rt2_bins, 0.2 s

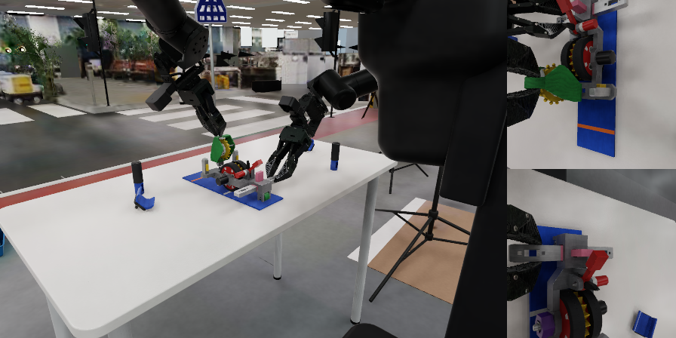R 358 -49 48, -1 70 -71, 100 1 0, 22. L 507 26 172, -3 -50 -86, 100 1 -4, 16. Camera -232 644 403, 65 -68 -34, -72 -70 0

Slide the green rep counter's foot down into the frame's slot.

0 128 128 128 128 128 128 255 127 127 126 128 128 128 255
